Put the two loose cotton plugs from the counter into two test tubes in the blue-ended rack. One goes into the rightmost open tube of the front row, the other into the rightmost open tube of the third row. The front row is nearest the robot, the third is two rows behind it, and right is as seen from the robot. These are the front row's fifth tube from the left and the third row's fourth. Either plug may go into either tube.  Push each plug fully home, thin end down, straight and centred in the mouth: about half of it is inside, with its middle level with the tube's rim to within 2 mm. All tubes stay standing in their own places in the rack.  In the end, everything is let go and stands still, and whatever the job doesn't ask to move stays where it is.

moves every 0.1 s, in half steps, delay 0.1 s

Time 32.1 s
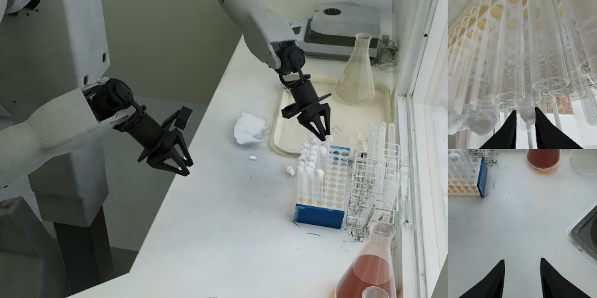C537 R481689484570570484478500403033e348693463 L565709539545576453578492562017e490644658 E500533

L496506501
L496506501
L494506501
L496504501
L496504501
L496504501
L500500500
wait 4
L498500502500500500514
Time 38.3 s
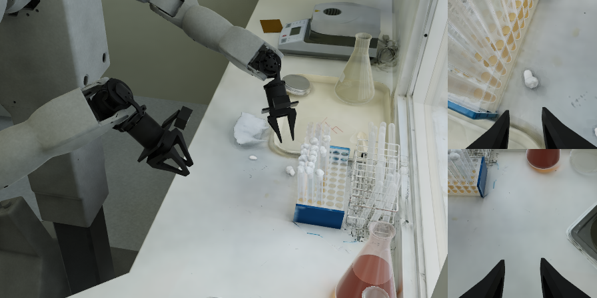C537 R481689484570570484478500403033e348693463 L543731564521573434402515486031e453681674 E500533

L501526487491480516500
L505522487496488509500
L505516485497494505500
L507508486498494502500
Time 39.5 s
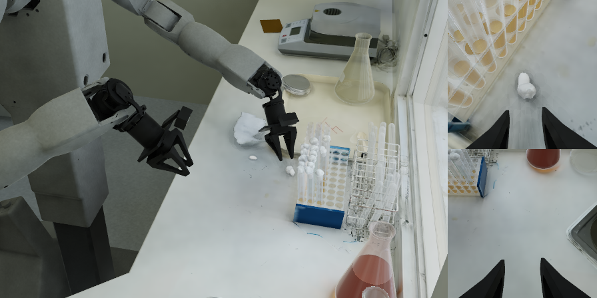C537 R481689484570570484478500403033e348693463 L544742559522571433405501470031e449689665 E500533

L506490501
L506490499
L504490499
L502494500
L502496500
L502496502
L500496500
L500496500
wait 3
L502502491
L506506480498498502500
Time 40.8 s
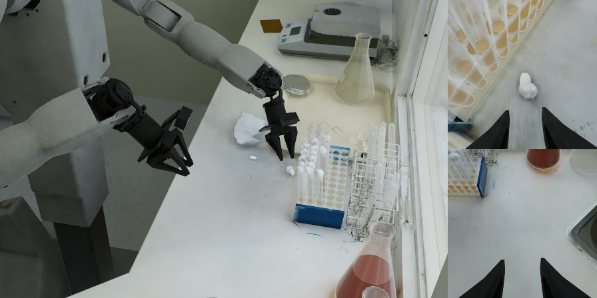C537 R481689484570570484478500403033e348693463 L544742559522571433405501469031e450689665 E500533

L504504483
L502502483
L503506487
L505508487
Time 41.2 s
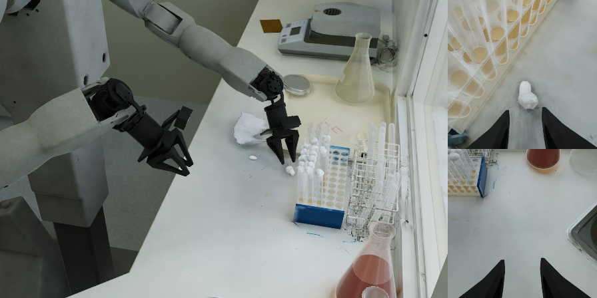C537 R481689484570570484478500403033e348693463 L545743556522570433405499468031e450690662 E500533

L499504488
L499504488500500498495
L502506491500500498495
L502508489
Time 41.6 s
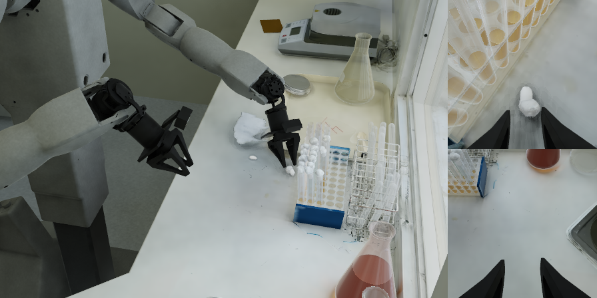C537 R481689484570570484478500403033e348693463 L546744554522570433405499468028e451691660 E500533

L499508488
L500502492500502500495
L501498496500502498495
L502498498500500498490
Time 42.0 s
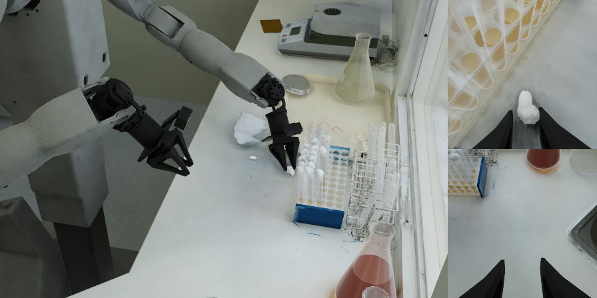C537 R481689484570570484478500403033e348693463 L546746553522570432405499468023e451691658 E500533

L500498500500500500490
L498498498502502500491
L498498500502502500491
L500498500500500500495
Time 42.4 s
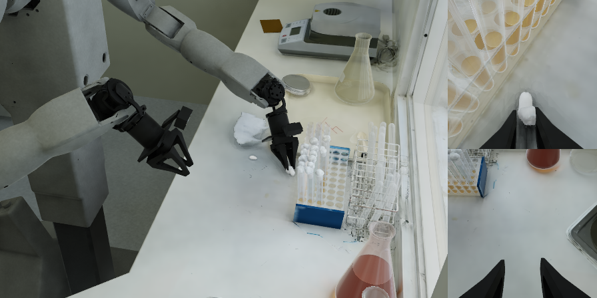C537 R481689484570570484478500403033e348693463 L546746552523570432405499468017e451691658 E500533

L500498500500500500495
L500498500500500500495
L500498500500500500505
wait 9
L500496500
hold
hold
hold
L500496500
L500496500
L500496500
hold
hold
hold
hold
hold
hold
hold
L488476503505510493500
L477454505511518483500
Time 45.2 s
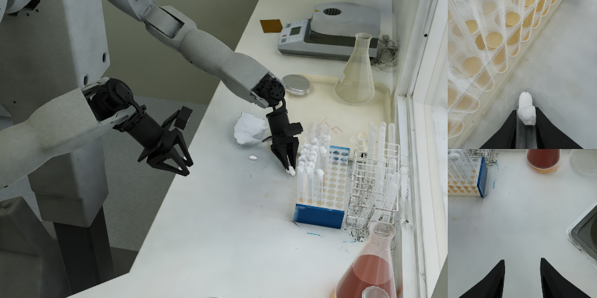C537 R481689484570570484478500403033e348693463 L546745552523570432405500469017e451691659 E500533

L477452509513526477500
L492456510515526474500
L502460508515526474500
L499464506515528474500
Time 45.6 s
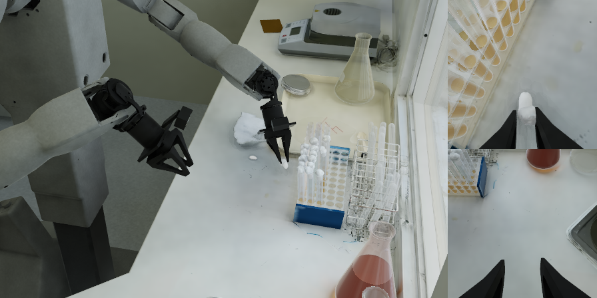C537 R481689484570570484478500403033e348693463 L541739553522573435402517486017e454686665 E500533

L498460502515528474500
L502458502515528474500
L504458501515528474500
L504460501515528474500
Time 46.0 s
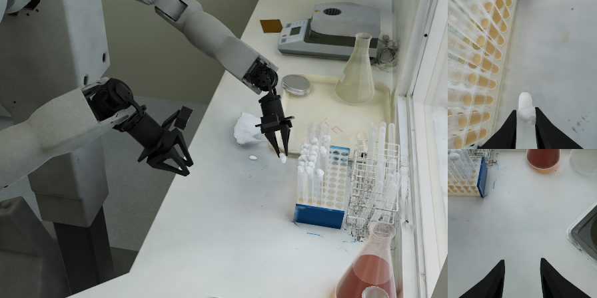C537 R481689484570570484478500403033e348693463 L540734553522576439406534508017e459680669 E500533

L502460502513528475500
L502460502513528475500
L502462502515526474500
L502462502515526474500
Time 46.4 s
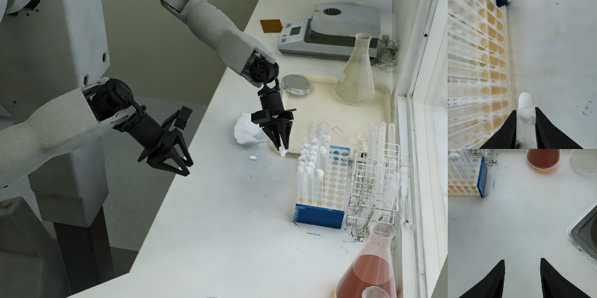C537 R481689484570570484478500403033e348693463 L540728553524578442418548530017e463674672 E500533

L500460500515528476500
L500460502515528476500
L502460500515528474500
L502460500515528474500
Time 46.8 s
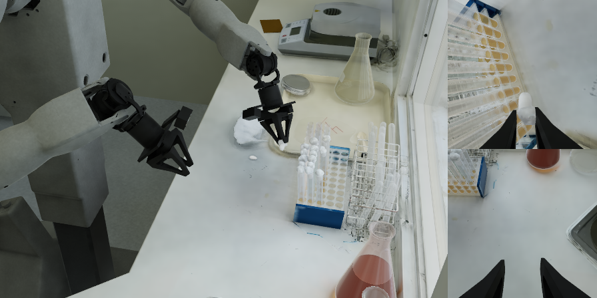C537 R481689484570570484478500403033e348693463 L539722552527580446435556551017e467669674 E500533

L500462500515528474500e512476508
L502462502513528475500e510478508
L500464498513528477500
L498466500515528476500
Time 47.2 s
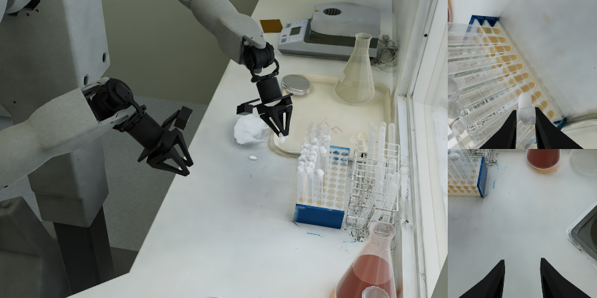C537 R481689484570570484478500403033e348693463 L539716552530580448458560568017e470664675 E500533

L502460498515528474500
L502460500515526474500
L502462500515526476500
L502464498515528476500
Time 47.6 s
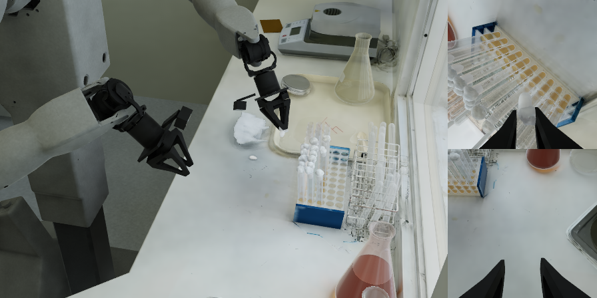C537 R481689484570570484478500403033e348693463 L539710551535580450483557580017e473659676 E500533

L503464497515528474500
L505462495515528474500
L505464495515528476500
L507462492513528477500
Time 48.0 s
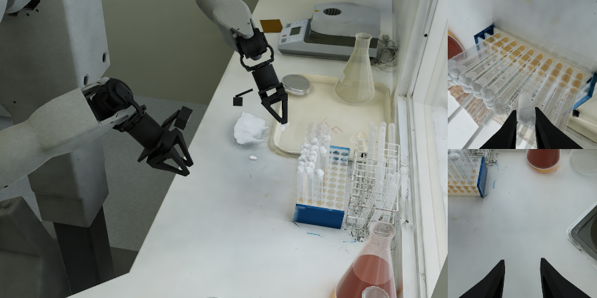C537 R481689484570570484478500403033e348693463 L539704550538579452509548587017e476655677 E500533

L508462490513528475500
L508466490515528474500
L510468488515526476500
L511470485515526476500e512486491
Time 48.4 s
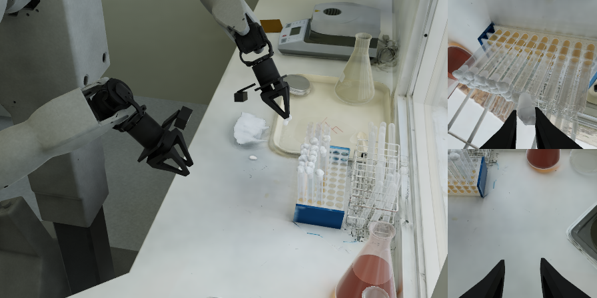C537 R481689484570570484478500403033e348693463 L540699548543577452534535587017e479651676 E500533

L516472480513528475500e513488487
L513480475513530477500
L513488477516528478500
L521482477515526476500
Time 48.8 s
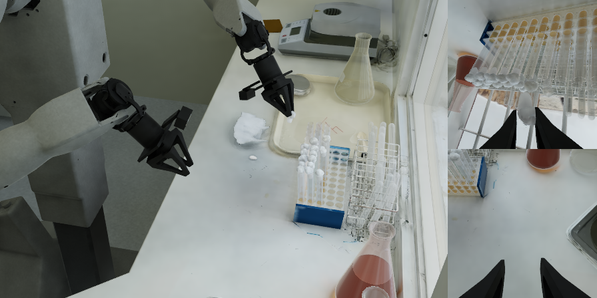C537 R481689484570570484478500403033e348693463 L542695545546574450557519580017e481648674 E500533

L525482476515528474500
L521488477515528474500
L520500479514524479500
L516508482511518483500
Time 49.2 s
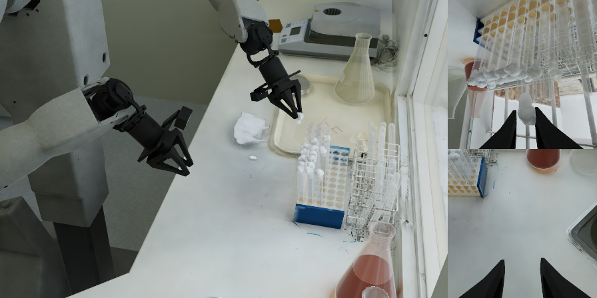C537 R481689484570570484478500403033e348693463 L546694540549571449573500568017e485644671 E500533

L513510485508514488500
L508506488505510493500
L507504494503504495500
L505506495
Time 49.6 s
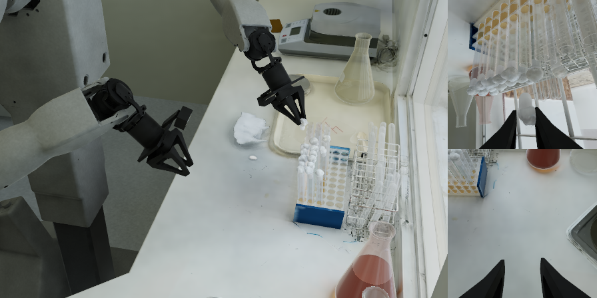C537 R481689484570570484478500403033e348693463 L548696538549569448578491561017e487643668 E500533

L503510495
L503512493
L503510493
L499508496
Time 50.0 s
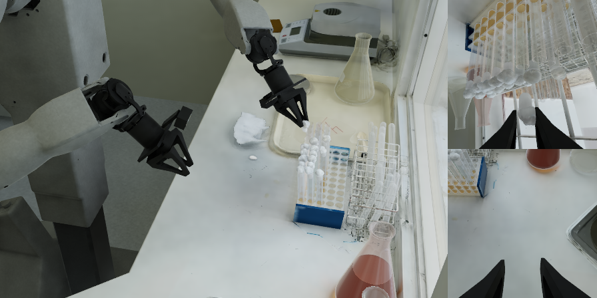C537 R481689484570570484478500403033e348693463 L550698537550569448578489561017e487643667 E500533

L498504498
hold
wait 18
L502504498
L503510497
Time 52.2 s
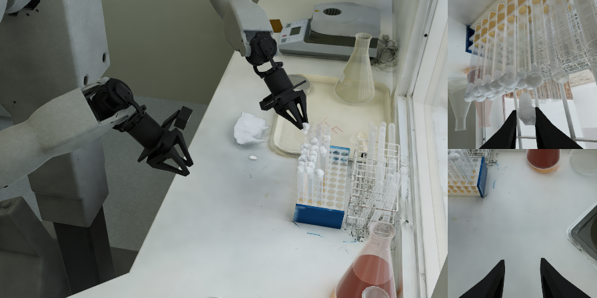C537 R481689484570570484478500403033e348693463 L550699537550569448578489561017e487644667 E500533

L503514495
L501514496
L501508496
L502508498
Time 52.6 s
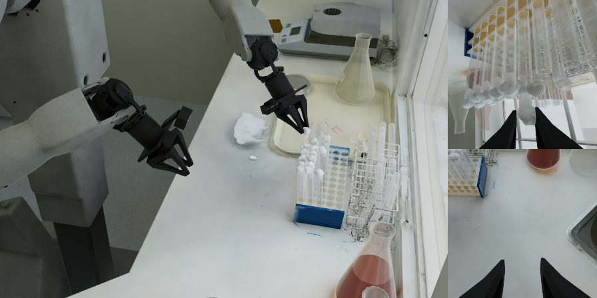C537 R481689484570570484478500403033e348693463 L550702536550569448578489561017e487645666 E500533

L503508497
L503508497e495512497
Le495510497
hold
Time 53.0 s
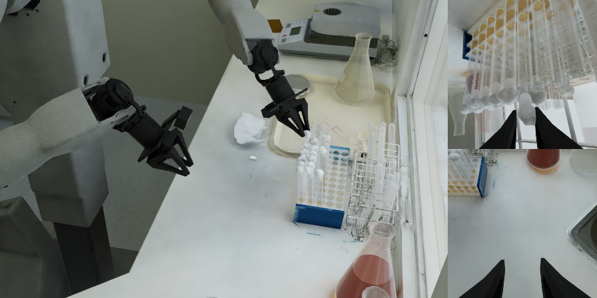C537 R481689484570570484478500403033e348693463 L551704536550569448578489561017e487646665 E500533

hold
L500494502
L500494502
L500494500
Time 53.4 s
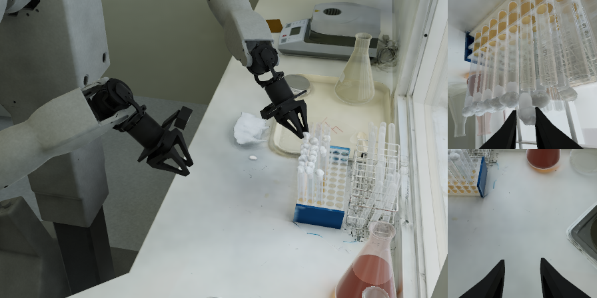C537 R481689484570570484478500403033e348693463 L550705535550569448578490561017e486648665 E500533

L500496502
L500496502
L502496502
L502496500
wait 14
L502502502
L503506503
L504510501
L502512500
L502512498
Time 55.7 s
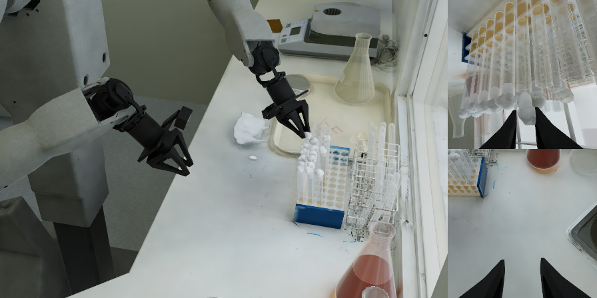C537 R481689484570570484478500403033e348693463 L552705536550569448578489561017e486648664 E500533

L497514497
L497514497
L500514498
L500512498
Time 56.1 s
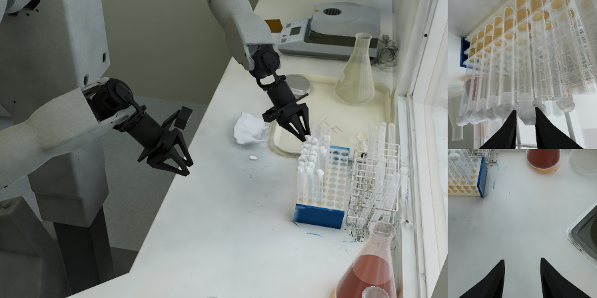C537 R481689484570570484478500403033e348693463 L552708536550569448578489561017e486648664 E500533

L500512498
L498510498e493512497
L497504497e494510499
L496506499
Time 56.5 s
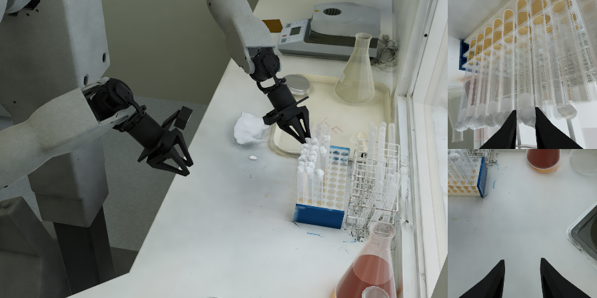C537 R481689484570570484478500403033e348693463 L552710536550569448578489561017e486650664 E500533

L496504499
hold
hold
hold
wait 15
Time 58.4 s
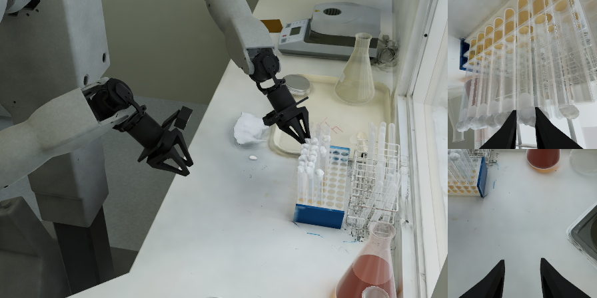C537 R481689484570570484478500403033e348693463 L552710535550568447578489561017e485651663 E500533

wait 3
L500498502500500500514
L500498502500500500507
L502496500
L502494500
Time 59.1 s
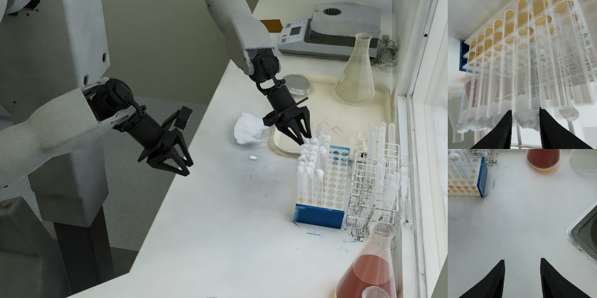C537 R481689484570570484478500403033e348693463 L552710536551569448578489561026e485651663 E500533

L500494500
L500494500
L500494500
L504484499
L508476498
L505456497
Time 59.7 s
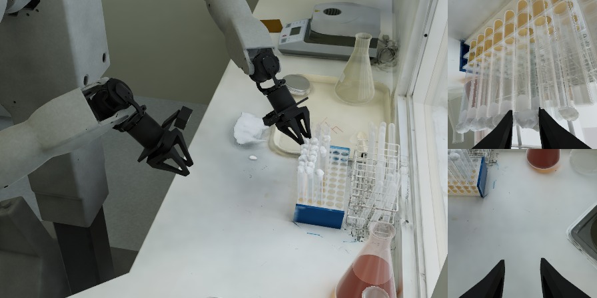C537 R481689484570570484478500403033e348693463 L552710536550569448579489561025e486650664 E500533

L505436497
L501424504498500498525
L501412504495500497525
L490426519497498495516
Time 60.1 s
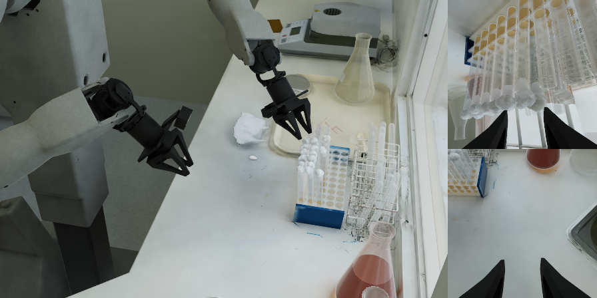C537 R481689484570570484478500403033e348693463 L550703537548571448579490560041e486648666 E500533

L479442533
L485464526
L499480513
L506482499
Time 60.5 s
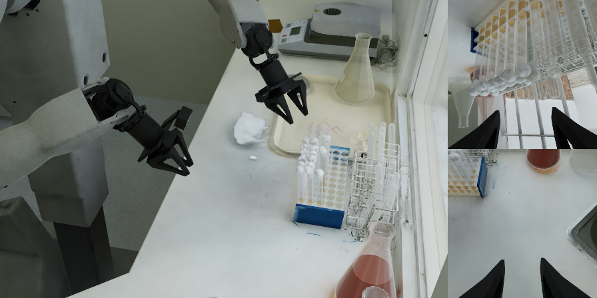C537 R481689484570570484478500403033e348693463 L547695541549570448579489561049e484645671 E500533

L505482495
L505482495
L505482495
L505486497
L503488497
L502492498
L502494498
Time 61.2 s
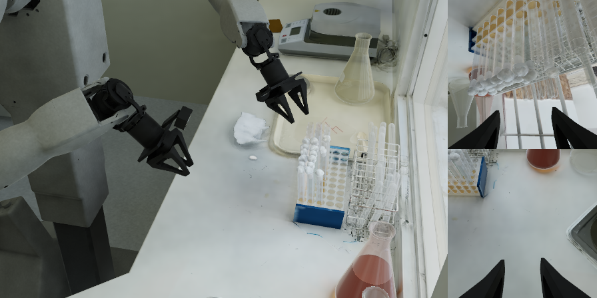C537 R481689484570570484478500403033e348693463 L547695541550570448578489561049e484645671 E500533

L502494500
L500494500
L500496500
hold
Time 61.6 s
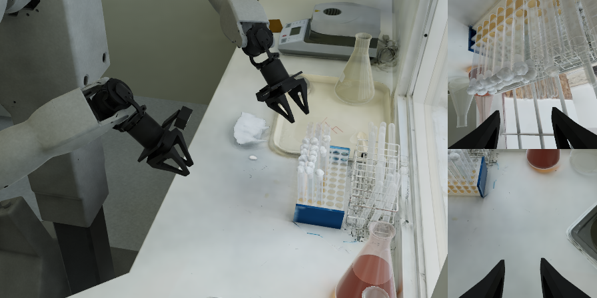C537 R481689484570570484478500403033e348693463 L547695541550569448578489561049e484645671 E500533

hold
hold
hold
hold
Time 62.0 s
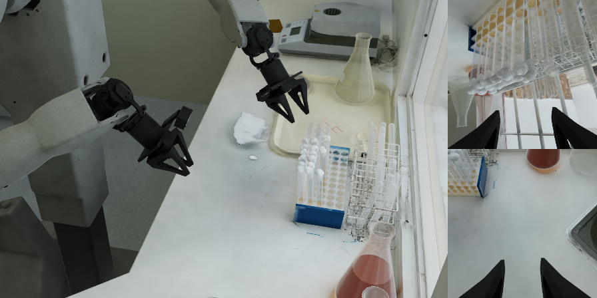C537 R481689484570570484478500403033e348693463 L547695541550569448578489561049e484645671 E500533

hold
hold
hold
hold
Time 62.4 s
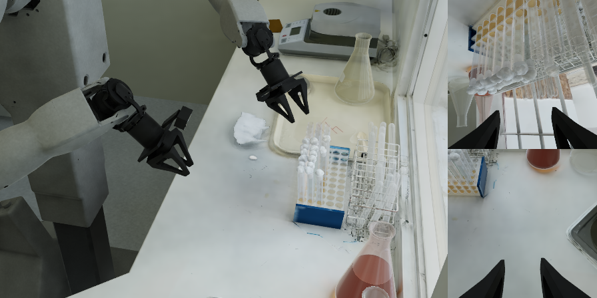C537 R481689484570570484478500403033e348693463 L547695541550569448578489561049e484645671 E500533

done
